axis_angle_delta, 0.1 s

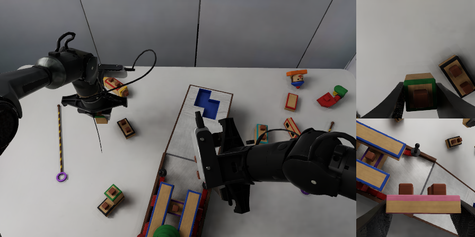R 192 -56 189, 35 48 -80, 87 16 47, 63. L 403 228 75, 16 5 -99, 3 -100 -5, 31. Camera -35 5 665, 58 1 -81, 1 -100 0

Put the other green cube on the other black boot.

right position: 0.0 0.0 0.0; gripper: 4.9
left position: 0.2 -3.1 1.1; rotation: 0.27 -0.18 0.94 18.6; gripper: 1.7
